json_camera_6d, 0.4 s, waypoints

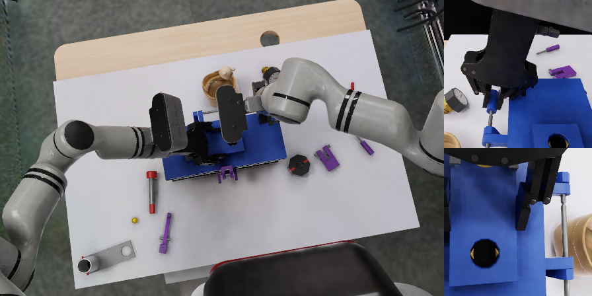R 78 -98 919, -7 -7 99, -18 -98 -8, 13. L -12 -10 882, 71 0 71, 18 97 -18, 50. Camera 984, 0 -18 -98
{"right": {"position": [0.078, -0.098, 0.919], "rotation": [-0.981, 0.183, -0.060, -0.178, -0.981, -0.082], "gripper": 0.013}, "left": {"position": [-0.012, -0.010, 0.882], "rotation": [0.684, -0.253, -0.684, 0.180, 0.967, -0.178], "gripper": 0.050}}

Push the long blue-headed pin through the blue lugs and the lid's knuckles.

{"right": {"position": [0.074, -0.096, 0.918], "rotation": [-0.982, 0.181, -0.055, -0.177, -0.981, -0.082], "gripper": 0.000}, "left": {"position": [-0.012, -0.010, 0.882], "rotation": [0.689, -0.252, -0.680, 0.180, 0.968, -0.177], "gripper": 0.008}}
